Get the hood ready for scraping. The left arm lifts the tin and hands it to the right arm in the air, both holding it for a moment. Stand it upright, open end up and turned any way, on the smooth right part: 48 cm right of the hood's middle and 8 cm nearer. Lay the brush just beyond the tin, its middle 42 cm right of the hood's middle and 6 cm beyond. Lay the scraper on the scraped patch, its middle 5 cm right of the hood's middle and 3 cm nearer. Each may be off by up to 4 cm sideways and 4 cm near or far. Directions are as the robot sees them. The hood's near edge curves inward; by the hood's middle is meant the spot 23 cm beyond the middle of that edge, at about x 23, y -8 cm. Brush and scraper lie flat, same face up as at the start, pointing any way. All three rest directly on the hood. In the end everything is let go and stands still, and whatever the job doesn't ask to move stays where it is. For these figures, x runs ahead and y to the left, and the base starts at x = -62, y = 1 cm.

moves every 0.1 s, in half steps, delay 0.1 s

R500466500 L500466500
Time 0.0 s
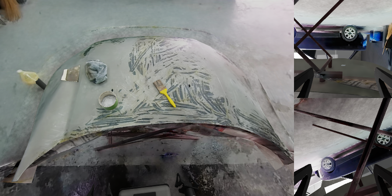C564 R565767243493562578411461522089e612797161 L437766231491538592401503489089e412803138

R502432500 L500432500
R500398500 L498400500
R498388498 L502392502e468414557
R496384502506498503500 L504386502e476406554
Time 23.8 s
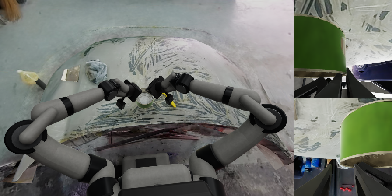C564 R504678350445576535445499416032e594610288 L493681348544577546428500569005e420607270

R502522504e489486509
R504520504e487482507
R502508502502500496468
R498498502502500498468
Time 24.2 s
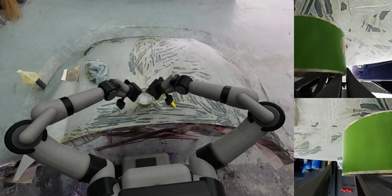C564 R504682350446576535445499417019e593609288 L493681348544577546428500569005e420607270

R500500500500500498482
R504502504502502498495
R504502502500502498495
R504502504500502498495
R504502504
hold
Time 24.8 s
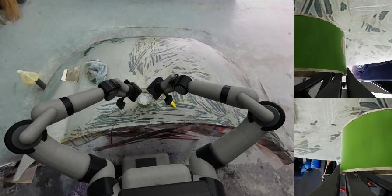C564 R504682350446577535445500416006e592608289 L493681348544577546428500569005e420607270

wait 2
L500498500500500500525
L500498500500500500525
L500498500500500500521
R494492495
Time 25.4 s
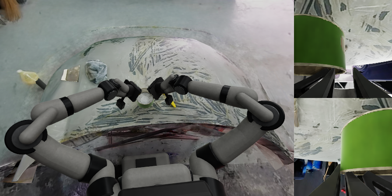C564 R505683351448577536444500417006e592608289 L493681348544577546428500569029e420607270

R494494495
R496494498
R496494498
R498496498 L494482495
R498496498 L491466491
L489452489
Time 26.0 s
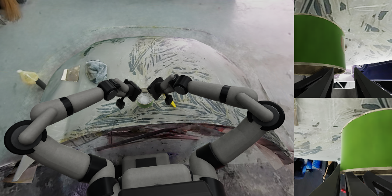C564 R505682351447577536444501417006e592608289 L492679348544577546427500569029e419606269

L491454487
R532498501500510502495 L482464480
R566500505500520502495 L475474473
R603502513500532500495 L454476457498498500500e454538441
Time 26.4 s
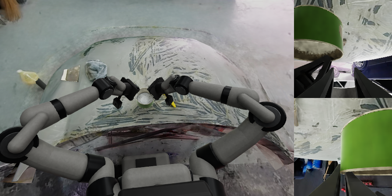C564 R509682350448577537440499420006e597611285 L489671344544577546428500569029e415607262

R619500517502536500495 L435472447498496500500e444558424
R623496517504538500495 L420478453498488498519
R623498517504540500495 L412492460496484498519
R621496517504542500495 L406498474496478500511
